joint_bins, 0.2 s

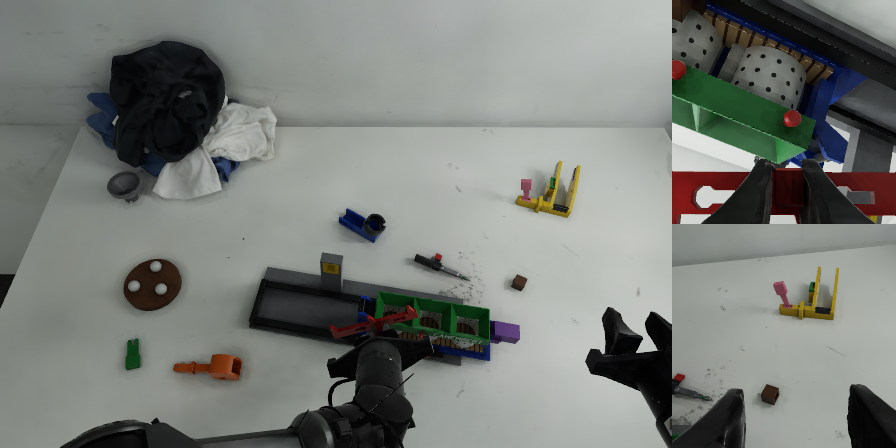R joints -2 32 -29 -10 26 12, 235 -322 262, 90 -12 -42, -13 -99 0, 40. L joints -68 106 -66 62 45 54, 283 -43 103, 71 -11 -69, -13 95 -29, 12. Camera 18 25 774, 57 0 -82, 0 -100 0

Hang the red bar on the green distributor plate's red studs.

128 128 128 128 128 128 105 116 135 133 139 131 134 0
